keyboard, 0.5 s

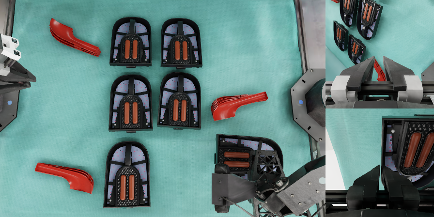R 218 685 -18, 2 100 6, 3 -6 100, 2. L -272 574 192, 58 82 -1, -73 51 -45, 15. Camera 791, 1 97 23, 100 -1 0

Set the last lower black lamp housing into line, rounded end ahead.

R> a39 r4 w10 k1 q35 l1 x2
